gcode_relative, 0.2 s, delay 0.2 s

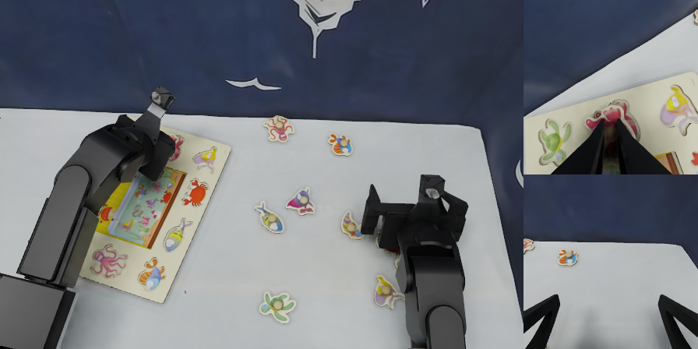R 435 -237 64, 92 0 -39, 0 -100 0, 99. L 538 162 36, 63 -25 -74, -51 -85 -15, 11. Camera 96 -21 747, 47 1 -88, 3 -100 0

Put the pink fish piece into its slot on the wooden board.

T2 G91 G1 X1.1 Y-3.4 Z-2.5 A0.1 B-0.1 C0.1 S0.0
